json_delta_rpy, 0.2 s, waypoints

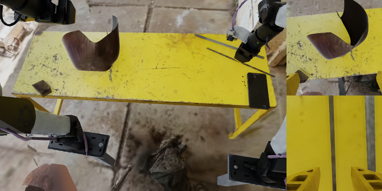R 434 -245 42, 12 23 -97, 92 -40 2, 37. L 276 353 328, 50 0 -87, 1 -100 1, 94. Camera -116 -4 718, 42 15 -89, 17 -98 -8

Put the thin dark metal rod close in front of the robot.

{"right": {"position": {"x": -5.5, "y": -0.1, "z": -31.3}, "rotation": {"roll": 0.1, "pitch": 2.0, "yaw": 0.0}, "grip": 0.40}}
